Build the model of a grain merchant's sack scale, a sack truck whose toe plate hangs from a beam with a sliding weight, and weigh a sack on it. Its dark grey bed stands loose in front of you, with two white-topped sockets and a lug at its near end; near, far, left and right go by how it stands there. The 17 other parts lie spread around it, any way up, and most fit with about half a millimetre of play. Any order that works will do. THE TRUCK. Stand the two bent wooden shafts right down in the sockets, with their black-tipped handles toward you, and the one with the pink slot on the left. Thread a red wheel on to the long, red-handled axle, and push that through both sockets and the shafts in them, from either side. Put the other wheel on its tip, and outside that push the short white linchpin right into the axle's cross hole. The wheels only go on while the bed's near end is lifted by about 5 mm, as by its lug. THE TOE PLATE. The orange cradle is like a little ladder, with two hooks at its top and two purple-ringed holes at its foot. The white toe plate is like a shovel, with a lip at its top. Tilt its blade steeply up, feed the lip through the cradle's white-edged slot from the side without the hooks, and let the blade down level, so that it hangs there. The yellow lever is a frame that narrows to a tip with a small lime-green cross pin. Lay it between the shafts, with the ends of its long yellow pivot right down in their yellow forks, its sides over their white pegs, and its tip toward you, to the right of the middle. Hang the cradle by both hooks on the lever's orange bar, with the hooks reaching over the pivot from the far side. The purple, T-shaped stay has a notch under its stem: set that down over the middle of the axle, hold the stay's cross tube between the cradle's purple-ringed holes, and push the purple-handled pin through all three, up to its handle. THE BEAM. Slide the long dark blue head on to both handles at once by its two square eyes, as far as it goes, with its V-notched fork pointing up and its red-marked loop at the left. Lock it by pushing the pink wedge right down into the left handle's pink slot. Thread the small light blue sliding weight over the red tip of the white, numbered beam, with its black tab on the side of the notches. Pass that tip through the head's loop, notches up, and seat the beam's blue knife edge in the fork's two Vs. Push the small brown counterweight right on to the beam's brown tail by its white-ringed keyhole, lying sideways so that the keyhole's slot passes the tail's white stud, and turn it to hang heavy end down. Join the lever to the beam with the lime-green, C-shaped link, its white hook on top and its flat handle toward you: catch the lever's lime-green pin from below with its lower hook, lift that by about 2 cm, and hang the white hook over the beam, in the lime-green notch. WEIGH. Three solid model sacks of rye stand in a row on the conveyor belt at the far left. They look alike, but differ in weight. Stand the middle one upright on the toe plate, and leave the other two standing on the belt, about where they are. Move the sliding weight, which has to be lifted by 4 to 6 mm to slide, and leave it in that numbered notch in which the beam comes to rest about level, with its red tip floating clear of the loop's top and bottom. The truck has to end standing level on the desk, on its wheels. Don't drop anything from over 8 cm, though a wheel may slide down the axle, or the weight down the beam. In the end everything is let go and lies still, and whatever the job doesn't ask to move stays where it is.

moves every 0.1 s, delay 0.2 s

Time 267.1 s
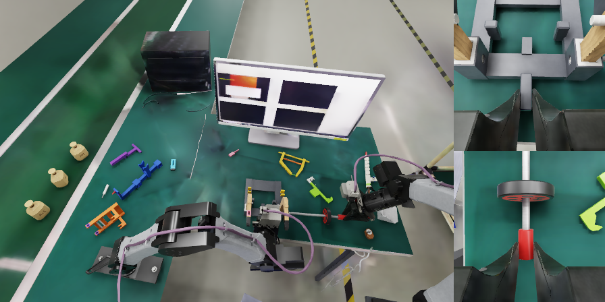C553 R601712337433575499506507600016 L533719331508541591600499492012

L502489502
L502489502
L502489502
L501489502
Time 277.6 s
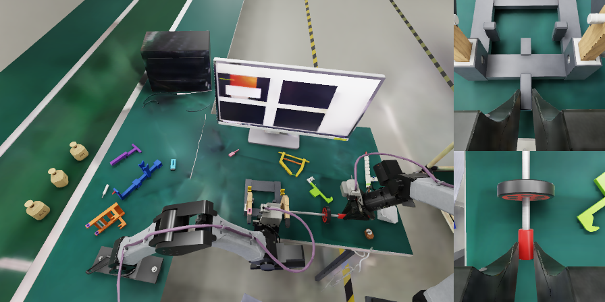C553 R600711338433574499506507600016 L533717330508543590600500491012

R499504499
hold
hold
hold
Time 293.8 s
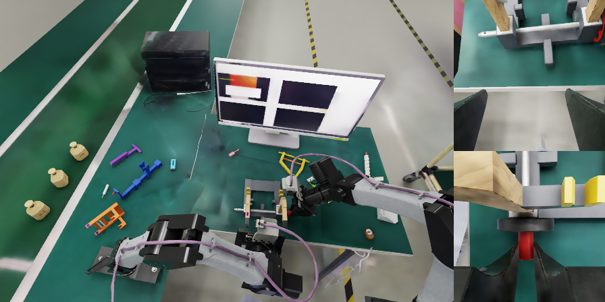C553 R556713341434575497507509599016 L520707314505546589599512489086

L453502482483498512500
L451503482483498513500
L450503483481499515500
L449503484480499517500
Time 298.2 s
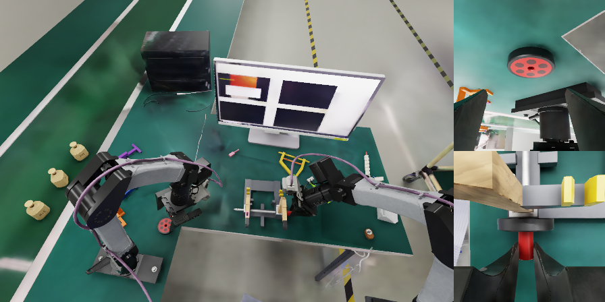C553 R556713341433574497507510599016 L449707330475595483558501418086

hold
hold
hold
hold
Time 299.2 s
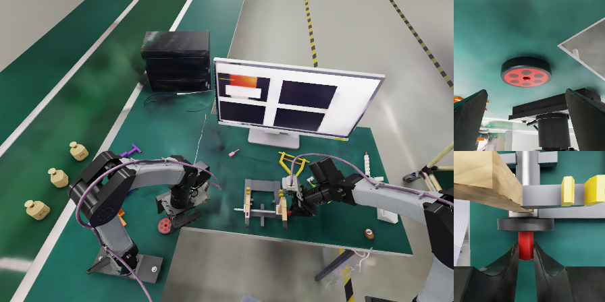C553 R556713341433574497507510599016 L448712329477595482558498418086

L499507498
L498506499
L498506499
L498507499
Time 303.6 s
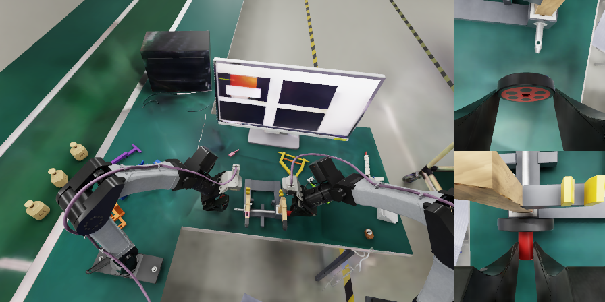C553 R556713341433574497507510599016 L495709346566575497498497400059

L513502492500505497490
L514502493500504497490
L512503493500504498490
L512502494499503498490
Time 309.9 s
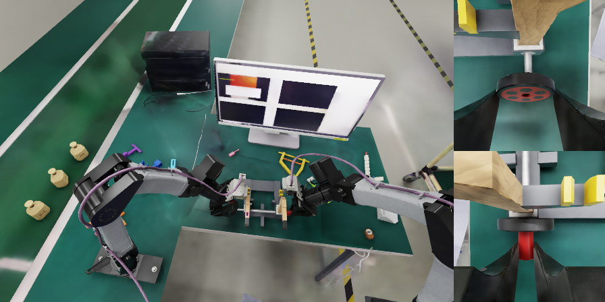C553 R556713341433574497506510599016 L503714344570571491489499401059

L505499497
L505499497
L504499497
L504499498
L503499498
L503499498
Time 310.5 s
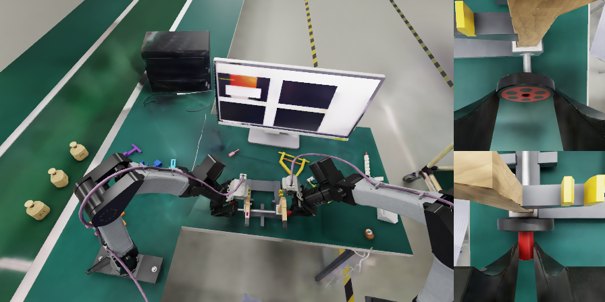C553 R556713341433574497507510599016 L503714344570571491488499401059

L503499499
L503499498
L503499498
L503499498
L503499498
L503499498
L503499498
L503497499
L503495499502501499490
L505492499503501498490
L506490498503501498490
L506490499503501495490
L506489499503501493490
L506489499502501489490
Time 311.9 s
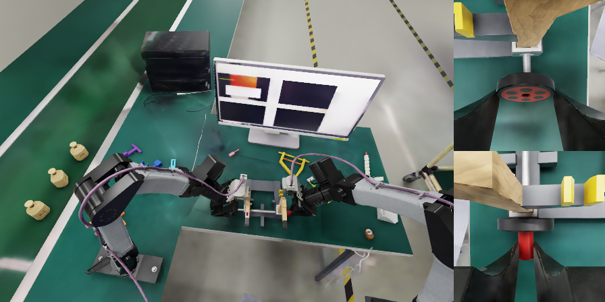C553 R556713341433574497507510599016 L503714344569571492488500401059

L506489498502501486490
L505490498501502484490
L504490498500501485490
L502490497499501485490
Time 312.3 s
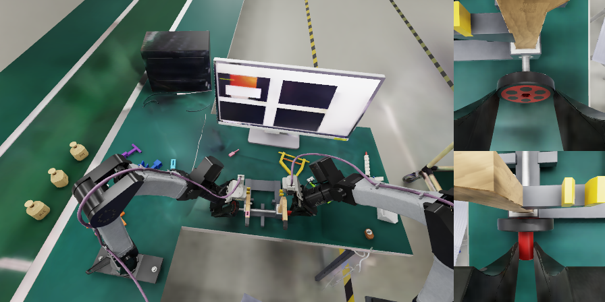C553 R556713342433575498507509599016 L504714344576565493489503401059

L502490497498501485490
L502490497498502485490
L502491497497502485490
L502491497497502485490
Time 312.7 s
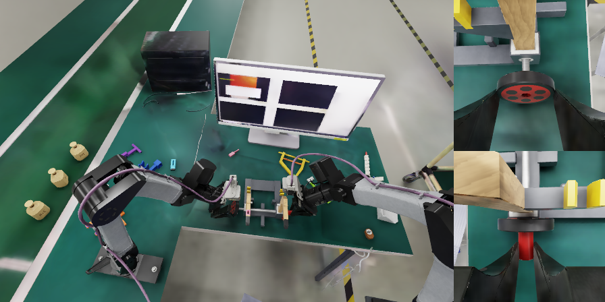C553 R556713342433575498507509599016 L505714344584554494489505401059

L501492497497502486490
L500492497497501487490
L500493497497501487490
L500493497497501487490
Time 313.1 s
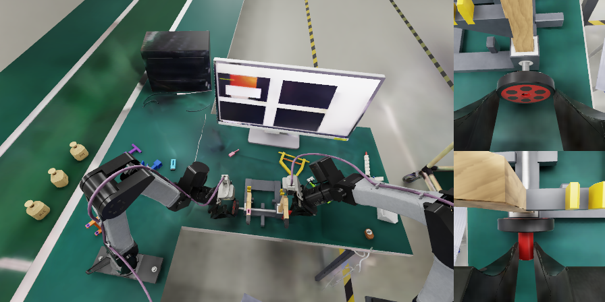C553 R556713342434575498507509599016 L506715344591541492489505401059

L499493497497501487490
L498494497497501492490
L497493496496501496490
L497493496496500498490
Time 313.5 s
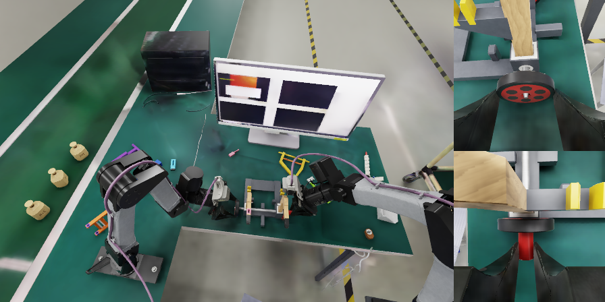C553 R556713342434575498507509599016 L507715344595529492489507401059

L497493496497501498490
L496493497498501498490
L496493497498501498490
L497493496498501498490
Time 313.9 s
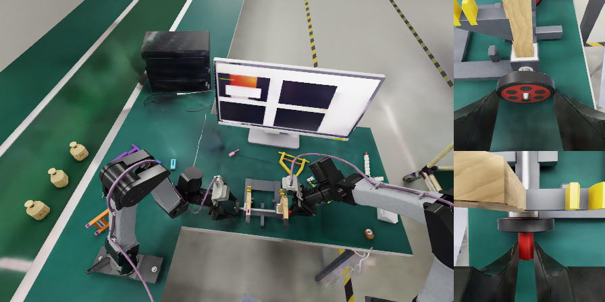C553 R556713342434575498507509599016 L507715344595529492490506401059

L497494496
L498494496
L499494496
L500494496
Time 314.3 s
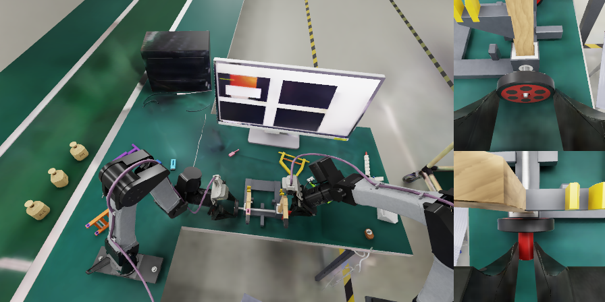C553 R556713341433575498507509599016 L506715344596528492491504401059

L501495497
L501495498
L501496498
L501496499
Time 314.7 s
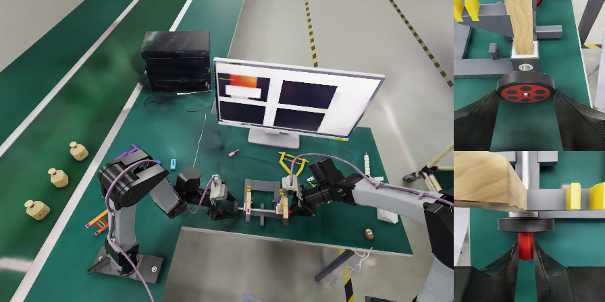C553 R556713341433574497507510599016 L506715343596528492490503401059

L502497500
R501501501 L502497501
R501501501 L501497501
R501501501 L501497501
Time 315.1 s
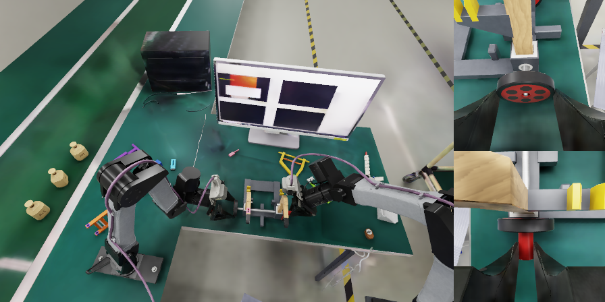C553 R556713341433574497506510599016 L506714343596528491490503401059

R501501501 L501497501
R501501501 L502498501
R501501501 L502498501
R501501501 L501498501
R501501501 L501498501
R501501501 L501498501
R501501501 L501498501
R501501501 L501498500501500498490
R501501501 L500497500500501497490
R501501501 L500498499500501496490
R501503501 L500500498500501496490
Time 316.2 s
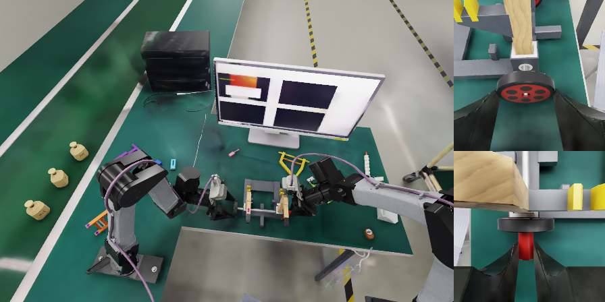C553 R556712341433574497506510599016 L506714343596527491490504401059

R501503501 L504504497
R501503500 L507510495497501500490
R500502500 L507511495497501501490
R500502500 L509511496498501502490
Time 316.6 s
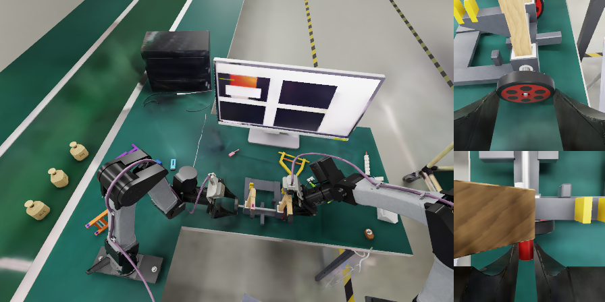C553 R556712341433574497506509599016 L507710344597521491490507401059

R500502500 L512510496
L513509497
L515508498
L517508498
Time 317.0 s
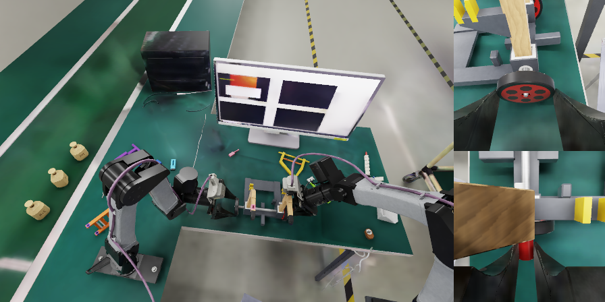C553 R556712341433575497505508600016 L507711343597521491489506401059

L518507499
R498500500 L517506500
R497500500 L516504501
R496499500498502501490 L516504502
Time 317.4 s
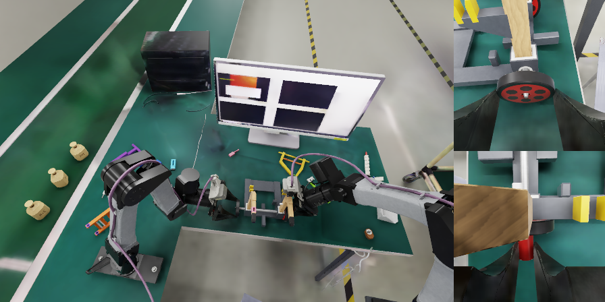C553 R557713341434575497505508600016 L508712342597522490489504401059

R496499500497502501490 L515504502
R496499500497502501490 L515504502
R496499500497502501490 L515503502
R496499500497502501490 L514503503
R496499500497502501490 L514503503
R496499500497502501490 L514503503
R496499500497502501490 L514503503
R496499500497502501490 L514503503
R496499500497502501490 L514503503
R496499500497502501490 L514503503
R496499500497502501490 L514503503
R496499500497502501490 L507503501501499499490
R496499500497502501490 L501503500501497499490
R496499500497502501490 L498504499501497499490
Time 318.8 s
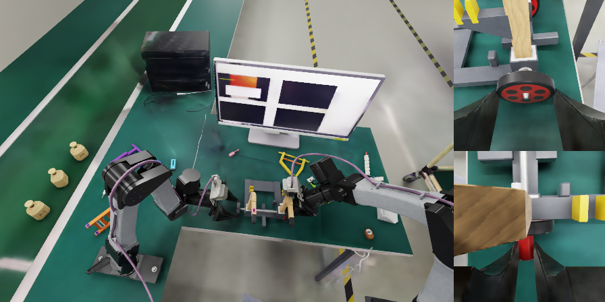C553 R557713341435576498505507600016 L508712342597523490489503401059

R496499500498502501490 L501505498
R497500500 L505507497
R497500500 L508508497
R497500500 L511508497
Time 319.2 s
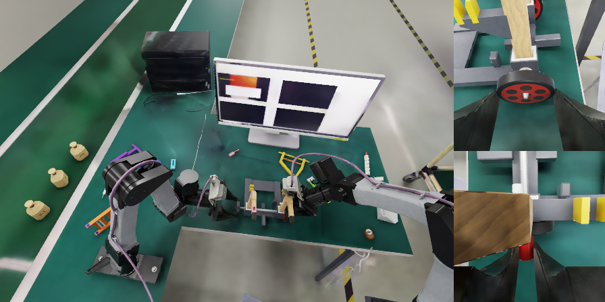C553 R557713341434575498506508599016 L508711342598521493492505400059

R497500500 L513508497
R498500500 L515507497
R497500500 L518506497
R497499500 L519505497
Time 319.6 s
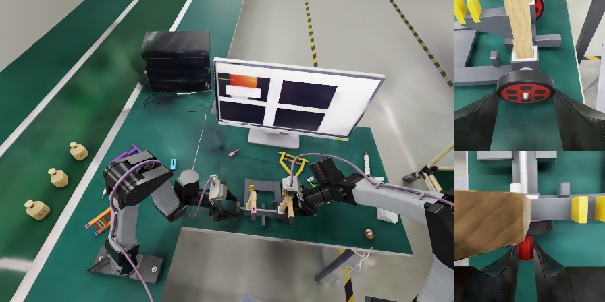C553 R557713341434575497506509599016 L508712342597521493492504400059

R497499500 L518504498
R497498500 L515504498
R497498500 L513504498
R498499500 L512504497
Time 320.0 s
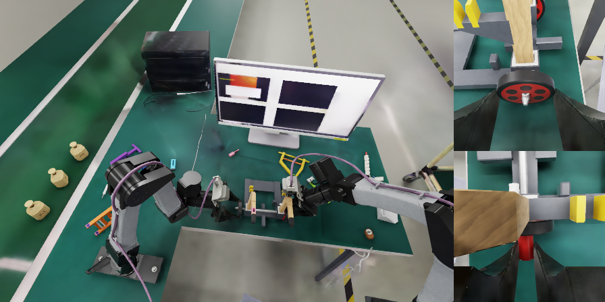C553 R557713341435576498507509599016 L510712342597522495494504400059

R498499500 L512504497
R498499500 L512504497
R498499500 L512504497
R498499500 L512504497
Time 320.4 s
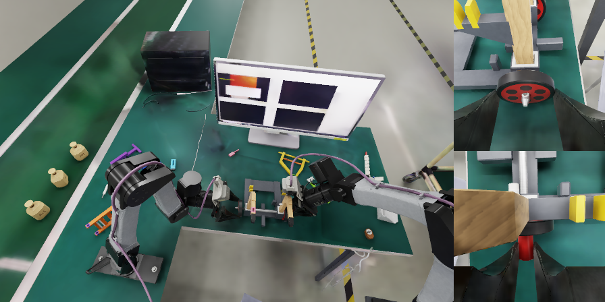C553 R557713341435576498507510599016 L510712342597522495494504400059

R498499500 L512504497
R498499501 L512504497
L512504497
L512504497
L512504497
R498499501 L506503499500501499490
R498499501 L502502500
R499499501 L498502501500502498490
R499499500 L499502500
L499505498
L500508497499503499490
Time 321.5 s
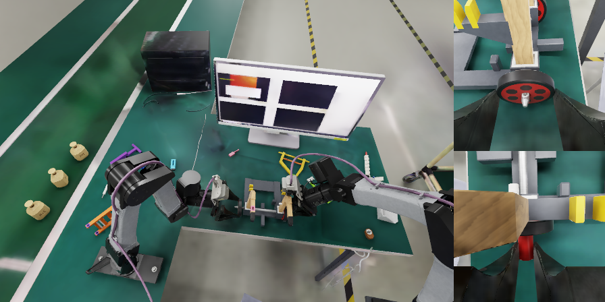C553 R556712341434575498508510599016 L509711343598520494493505400059

L503508497
L506508496
L507508496
L510508496
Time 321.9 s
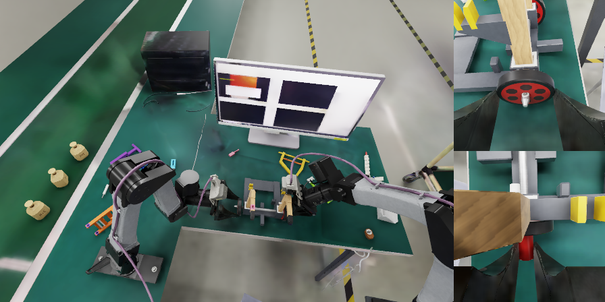C553 R556712341433575498508510599016 L509711343598519493492506400059

L513508496
L513507497
L512507498
L510506498
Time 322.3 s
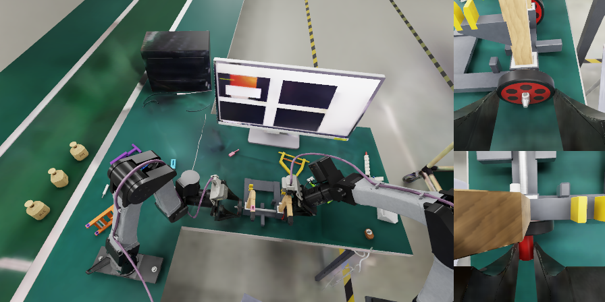C553 R556713341434575498507510599016 L510712342598519493492505400059

L509506498
L509506498
L509506498
L507506499
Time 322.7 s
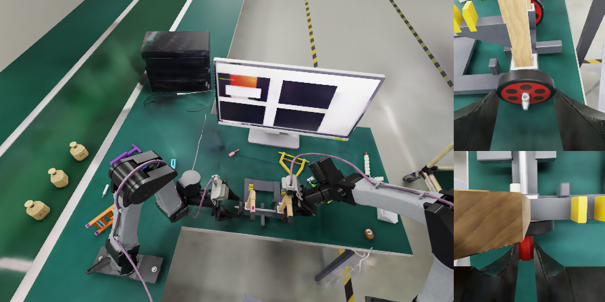C553 R556713341434575498507509599016 L511712342598519492491505400059

L504504499
L503502500
R500498500 L503500501
R500498500 L503500501
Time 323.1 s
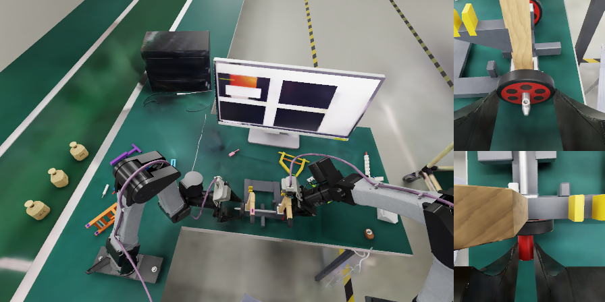C553 R556713341435576497506509599016 L512713342598519491491504401059

R500498500 L503500501
R500498500 L503500501
R500498500 L503500501
R500498500 L503500501
R500498500 L503500501
R499498500 L502500501
R499498500 L503500501
R500498500 L501502501
R500498500 L500504500
R500498500 L500506500
R500498500 L500507500
R500498500 L500505500
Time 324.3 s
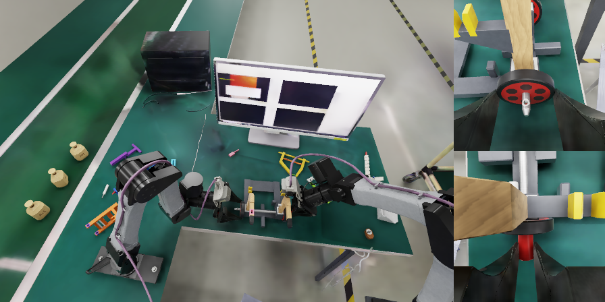C553 R556713341435576497506508599016 L512714342598519491491503401059

R499498500 L500504500
R499498500 L500504500
R499498500 L500504500
R499498500 L500504500
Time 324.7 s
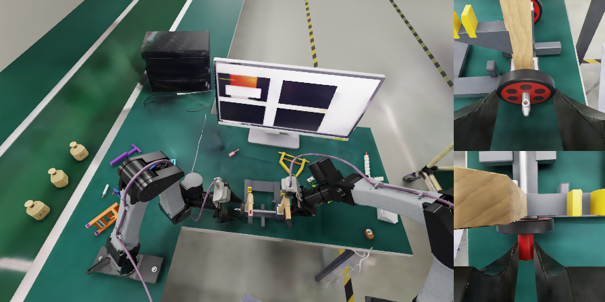C553 R556713341435576497506508599016 L512714342598518491491504401059

R500498500 L500503500
R500498500 L500503500
R499498500 L500503500
R499498500 L500503500
R499498500 L500503500
R499498500 L500503500
R500498500 L500503500
R499498500 L500503500
R499498500499501501514 L500503500499500501514
R500498500499501501512 L500503500499500501512
R500498500499501501509 L500503500500500501510
R509507495496502497500 L490514504496495505500
R511509495496502496500 L488515506496494505500
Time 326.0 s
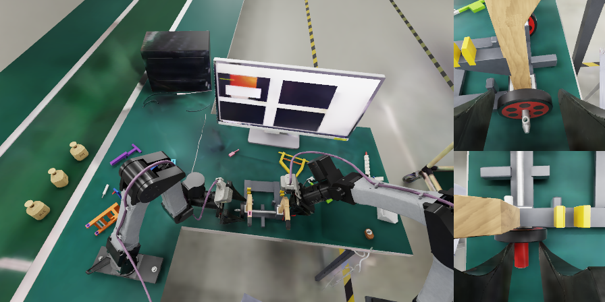C553 R553710343431572498504506600027 L515711340598514486485508401070

R511509495496502496500 L489514505497494505500
R514501497498502496500 L483506506498494504500
R516494499500501496500 L477496506499495502500
R518479501502501497500 L474477511500495501494
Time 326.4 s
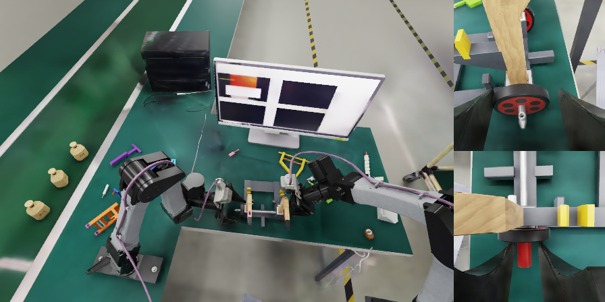C553 R554711341432573496504509599027 L512714340598518488488503401070

R517465504504500499500 L475461516501494501494
R513449498507498502500 L479443519501490502485
R506437495510496506500 L482433520501487503488
R506430487511494508500 L479428515501484504482
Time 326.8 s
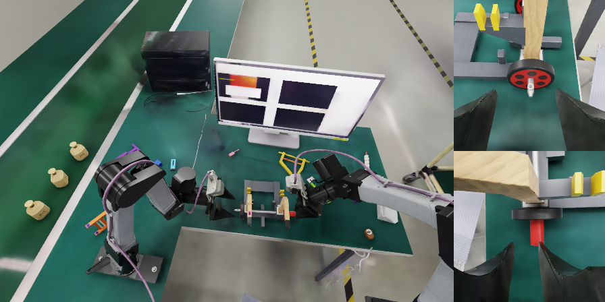C553 R560704338435576494506513599027 L503707344597525496497495400059

R505429482512493509500 L476425515503481505488
R506432478511493508500 L467431509503479506488
R507434475511493508500 L460437505503477506494
R505442478510493507500 L462454508503478506500
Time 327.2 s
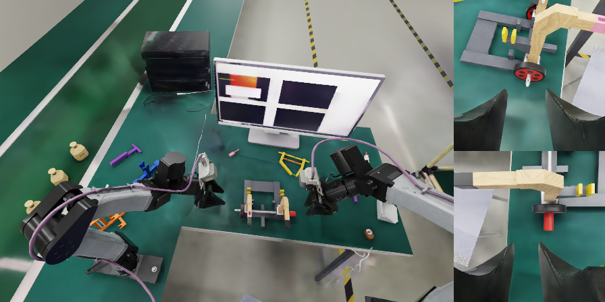C553 R563683331430572497502506600027 L493687342593537508514488402039

R503449479509493507500 L467467512503480506500
R502456481508494506500 L469477513502482507500
R501471488506495504500 L479483512502487504500
R501469488506495504500 L481483515503488504500
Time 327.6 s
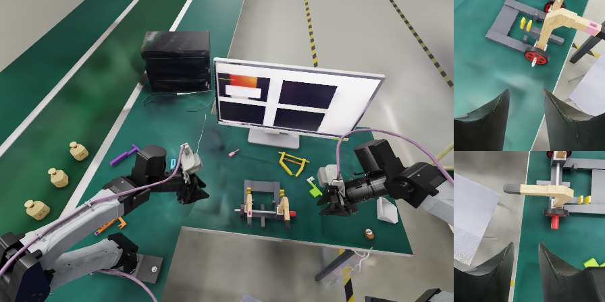C553 R565666323426567498497499600027 L480678341585547525534488407036

R502467485506495504500 L478487516501487506500
R503459481507494505500 L473488517500486507500
R502466487507495505500 L481486515503490504500
R502466487508495505500 L482487518503490505500
